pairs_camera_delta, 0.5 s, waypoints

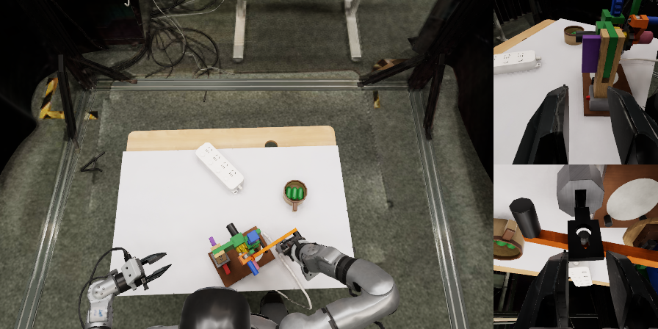R 120 233 1029, -31 -1 95, -83 50 -26, 28. L -223 263 951, 84 -36 41, 50 80 -34, 28. Camera 1196, -1 -38 -92

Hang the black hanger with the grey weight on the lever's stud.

R: position x=-6 y=-9 z=+3 rotation rx=+0.5 ry=-0.2 rz=+0.6 grip=-28 | L: position x=+0 y=+0 z=+0
